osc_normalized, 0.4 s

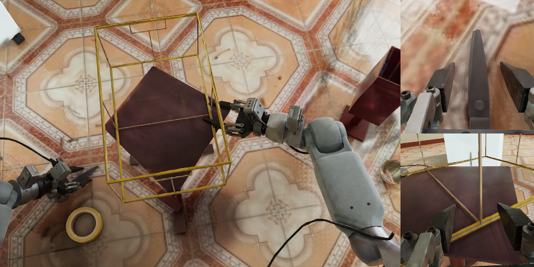R 569 42 304, 20 96 -21, 98 -21 -1, 48. L 432 428 10, 51 -48 -72, -68 -74 1, 50. Camera 127 4 1186, 39 6 -92, 14 -99 0

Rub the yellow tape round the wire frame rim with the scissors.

[-0.063, -0.294, 0.095, -0.002, -0.006, -0.001, 0.00, -0.095, 0.081, 0.297, 0.002, 0.002, 0.003, 0.00]
